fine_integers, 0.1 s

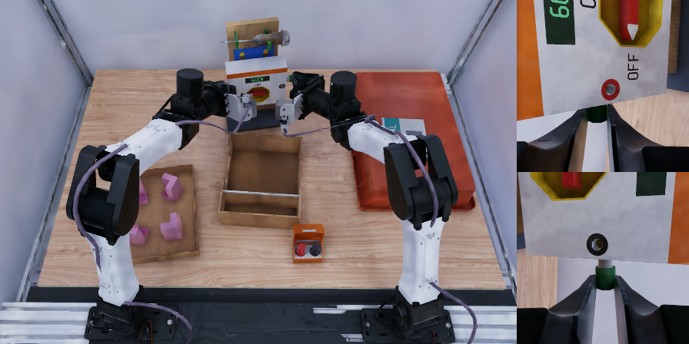R 576 -71 174, 67 72 -20, 24 5 97, 17. L 550 118 174, 76 -53 -38, -49 -7 -87, 17. Camera -164 10 947, 51 2 -86, 1 -100 -1
57591,-7050,17400,9405,19676,16933,1737,54950,11757,17412,-14324,18763,-15050,1743

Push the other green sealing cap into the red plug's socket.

57187,-5245,17381,9260,19864,17297,0,54979,10690,17312,-14369,18848,-15158,0
